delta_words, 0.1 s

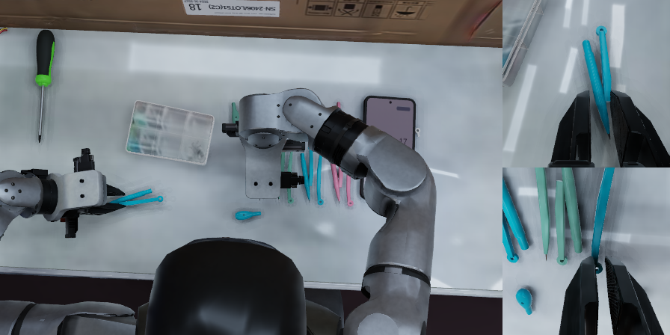R 20 876 191, 2 100 -1, -100 2 1, 7. L -198 875 111, 71 71 5, 9 -2 -100, 13. Camera 900, 0 98 18, 100 0 0

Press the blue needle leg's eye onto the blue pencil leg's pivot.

R left 30 up 14 near 35 cw 25 tipleft 1 close 7 L right 0 close 13
